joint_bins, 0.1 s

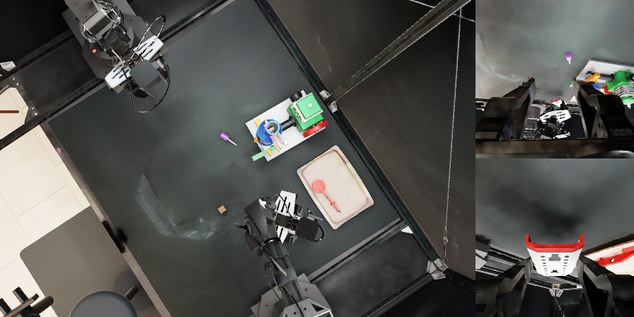R joints -12 13 29 -29 82 141, 147 -248 56, 34 -55 -76, 77 63 -11, 50. L joints 6 -51 51 5 56 -4, 40 246 200, 9 -57 -81, 99 17 -1, 44. Camera 92 -31 1059, 2 3 -100, 84 -55 0

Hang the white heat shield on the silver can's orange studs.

133 125 126 125 128 100 30 128 128 128 128 128 128 172
